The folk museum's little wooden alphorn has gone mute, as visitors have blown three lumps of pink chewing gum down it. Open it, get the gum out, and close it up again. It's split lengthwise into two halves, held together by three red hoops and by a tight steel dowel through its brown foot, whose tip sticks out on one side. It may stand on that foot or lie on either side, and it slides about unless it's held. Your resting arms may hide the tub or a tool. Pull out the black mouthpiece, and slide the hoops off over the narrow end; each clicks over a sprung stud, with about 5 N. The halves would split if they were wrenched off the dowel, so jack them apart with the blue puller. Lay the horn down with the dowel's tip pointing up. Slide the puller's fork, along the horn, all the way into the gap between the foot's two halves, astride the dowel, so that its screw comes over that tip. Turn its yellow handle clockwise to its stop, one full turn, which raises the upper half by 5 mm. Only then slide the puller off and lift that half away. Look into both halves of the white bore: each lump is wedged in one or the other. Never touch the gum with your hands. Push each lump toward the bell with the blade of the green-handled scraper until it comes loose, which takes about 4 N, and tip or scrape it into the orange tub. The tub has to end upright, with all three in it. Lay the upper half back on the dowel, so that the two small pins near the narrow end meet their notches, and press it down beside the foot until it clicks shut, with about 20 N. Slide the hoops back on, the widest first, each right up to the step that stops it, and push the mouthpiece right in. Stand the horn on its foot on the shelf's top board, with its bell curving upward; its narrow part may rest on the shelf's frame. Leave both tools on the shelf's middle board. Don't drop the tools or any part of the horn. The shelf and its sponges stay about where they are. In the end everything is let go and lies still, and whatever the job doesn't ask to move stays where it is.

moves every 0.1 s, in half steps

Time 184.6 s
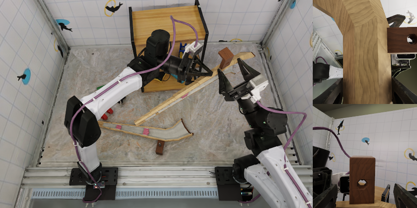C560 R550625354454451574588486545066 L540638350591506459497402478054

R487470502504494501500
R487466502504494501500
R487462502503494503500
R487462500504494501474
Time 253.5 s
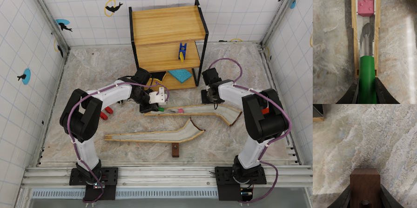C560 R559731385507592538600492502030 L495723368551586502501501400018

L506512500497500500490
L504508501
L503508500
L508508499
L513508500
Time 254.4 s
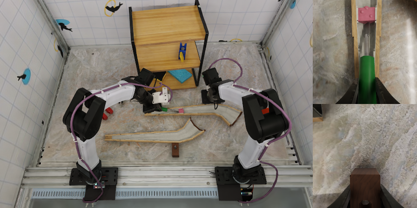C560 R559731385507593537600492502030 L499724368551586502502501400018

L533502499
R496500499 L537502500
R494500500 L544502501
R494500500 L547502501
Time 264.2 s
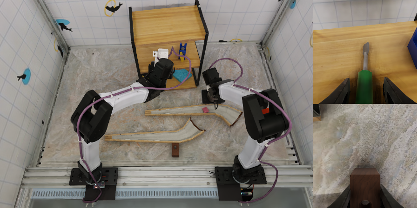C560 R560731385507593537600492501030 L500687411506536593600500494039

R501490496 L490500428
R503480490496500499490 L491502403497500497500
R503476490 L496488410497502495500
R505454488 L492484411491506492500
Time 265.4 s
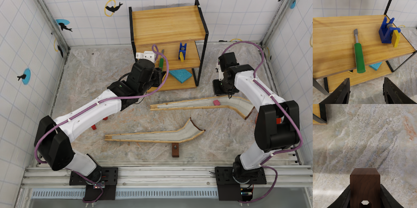C560 R567710382501595532600496507030 L495671387532548582595480475039

R561416502516474521490 L494442405456546468540
R562434501516480519490 L492444398456546468525
R553440506518484516490 L495450395456546468506
R525442511519486511490 L499470407463538476500
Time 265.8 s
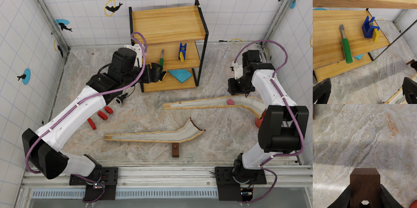C560 R581707381492595530599505511030 L492659379553552567584461463084

R504442514522486508490 L502474409467534477500
R491442516522488505490 L502476412469532478500
R491442516520492504490 L497470418470530480500
R494444516520496504490 L497462424474526478500
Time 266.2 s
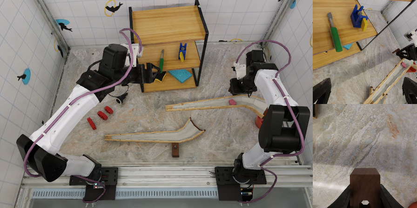C560 R581706381489595530599507515030 L491656374563554555577451459084

R494444516520496504490 L500470432479522482500
R497450513519498503490 L501476435482518484500
R499464510513498500490 L497478442483516486500
R500486506 L496472446486514485500
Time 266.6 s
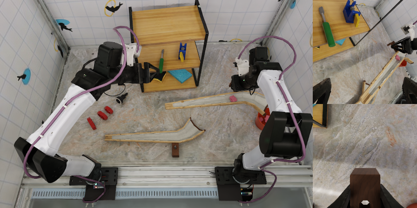C560 R581699382487592538598507517030 L491654371568554549573446458084

R502502504 L493468449488514487500
R502506501 L495468448489514485500
R502506501 L495470448488512487500
R502506501 L496478449489512488500
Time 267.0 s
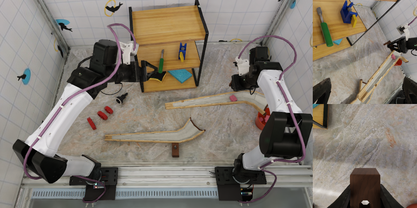C560 R581699382487591538598507517030 L490651370571553547571443458084

R502506501 L499480452491512489500
R502506501 L499484455489510491500
R502506501 L499486455491510492500
R502506501 L500486457491508492500
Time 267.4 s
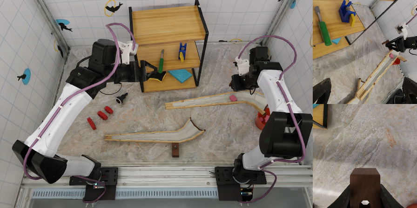C560 R581699382487591538598507517030 L489650369572552546570442458084

R502506501 L500486457491508492500
R502504501 L500488463492508493500
R502504501 L501494474494506495500
R502504501 L503500487
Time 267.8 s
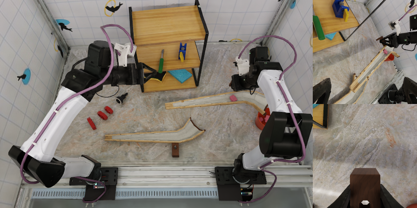C560 R581699382487591538598507517030 L489648364575551543566439457084

R502504501 L503504497
R500504500 L502504501
R500504500 L500504503
L500502503
L500502503
L500502503
L500502503
L500502503
L500502503
L500502503
R499502502502500510490 L500502503
R499500502504498520490
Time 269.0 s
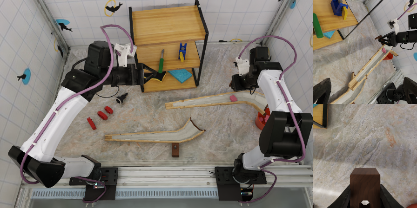C560 R581699383486591538598508517030 L489648363575551542566438457084

R503502500505498531490 L500502503
R504506495506498536490 L500502503
R499508492504496535490 L500502503
R497506492504496532490
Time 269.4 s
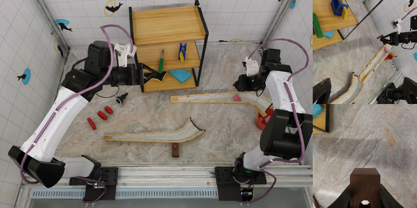C560 R585699382476588541597520513030 L489648363575551542566438457084

R490500494503494527490
R487494494503494524490
R487492491503492524490
R488490492503492524490
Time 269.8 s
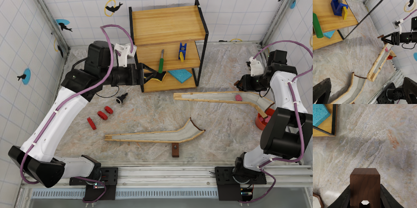C560 R587699382468585543595528514030 L489648363575551542566438457084

R489490491502494523490
R488486490502494523490
R488482490502494523490
R489480488500494524490
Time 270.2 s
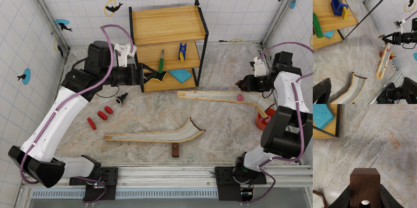C560 R588698382463582544593534515030 L489648363575551542566438457084

R491478489500494524490
R489476491502494525490
R489474491503494524490
R488474490502494525490
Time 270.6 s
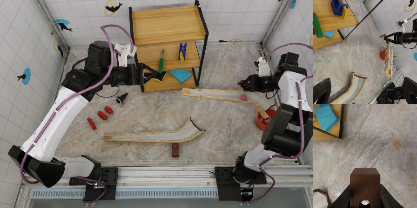C560 R590697382457578545590540516030 L489648363575551541566438457084

R488472490502494525490
R489472491502494525490
R489472488502494525490
R489474488502494525490
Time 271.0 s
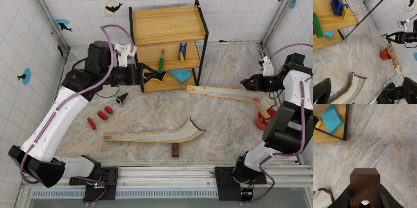C560 R592695382452575546587546517030 L489648363575551541566438457084

R489474488502494525490
R489474488502496525490
R489476491503496524490
R489476491502498523490
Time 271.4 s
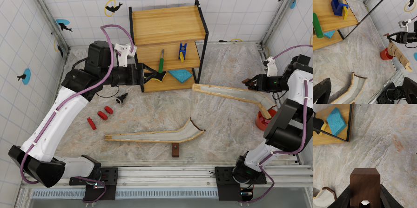C560 R594694381448571547585550517030 L489648363575551541566438457084

R485478493500496518490
R482480493500496516490
R481480492500496516490
R481482492500498516490
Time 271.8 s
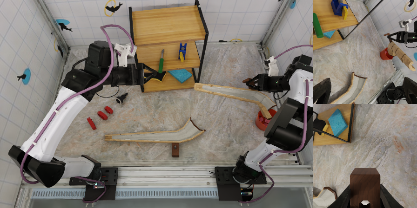C560 R594694381447570547584551518030 L489648363575551541566438457084

R481482492498498514490
R481484492498498514490
R484486491498498511490
R490490494499498510490
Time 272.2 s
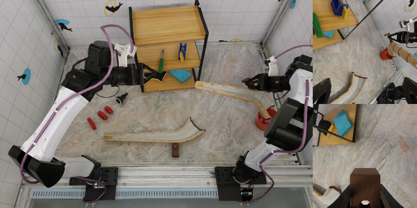C560 R592692381443568547581555519030 L489648363575551541566438457084

R494494495
hold
hold
hold
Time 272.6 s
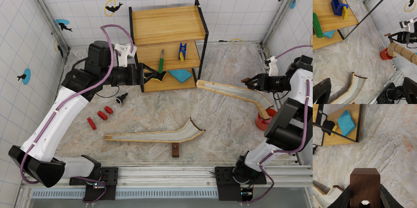C560 R592692380442566546580557519030 L489648363575551541566438457084

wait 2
R500484500
R498466496497500500490
R491442498503502500490
R484430497507502498490
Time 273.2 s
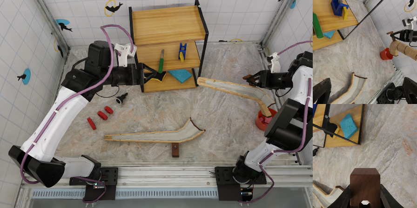C560 R592686381442566548580556520030 L489648364575551542566438457084

R470424495520504496490
R456408496535506493490
R460420497532506493490
R453424499539506494490
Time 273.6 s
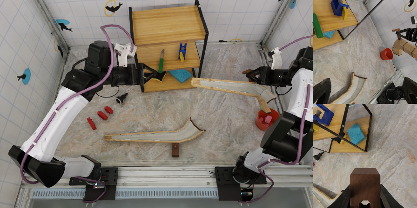C560 R587675380445562556582551525030 L489648364575551542566438457084

R453434502541506495490
R463452503534506495490
R461430506543506492490
R461418509552508492490
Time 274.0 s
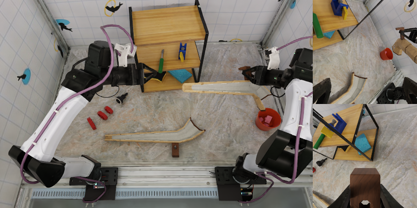C560 R581668378446554565583546531030 L489648364575551542566438457084

R468432507545506494490
R466422503549506492490
R465416501555508492490
R472436502543508492490
